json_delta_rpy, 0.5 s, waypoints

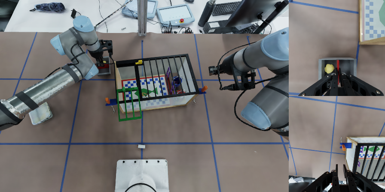R 504 -342 253, 31 4 -95, -12 99 0, 22. L 688 247 48, -1 0 -100, -99 -12 1, 7. Camera 186 -8 796, 35 -2 -94, -1 -100 1

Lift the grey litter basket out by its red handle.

{"right": {"position": {"x": 0.2, "y": 0.0, "z": -0.1}}, "left": {"position": {"x": -0.9, "y": 0.9, "z": -0.2}, "grip": 0.23}}
